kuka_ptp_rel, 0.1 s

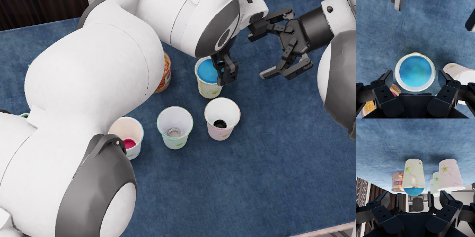R joints -11 35 -14 -107 60 95 -12, 558 -282 110, 1 87 -50, -100 1 0, 84. L joints -28 41 -12 -87 10 127 -13, 561 -188 99, 0 0 -100, -97 -25 0, 75. Camera 22 -1 1038, 42 -9 -90, -21 -98 0

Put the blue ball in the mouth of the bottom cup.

R: GRIP(84.9)
L: PTP_REL {A1 -0.04, A2 -0.04, A3 0.04, A4 -0.05, A5 0.03, A6 0.02, A7 -0.09}
L: GRIP(76.2)
